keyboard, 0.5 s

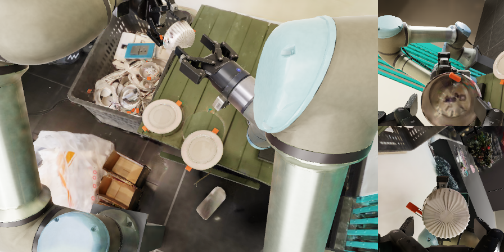R -48 533 422, -66 -4 75, -68 -40 -62, 87. L -75 531 451, 66 4 -75, -32 92 -23, 81. Camera 765, -9 93 36, 100 9 0

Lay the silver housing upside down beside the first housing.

R> a18 r1 w19 L> x40
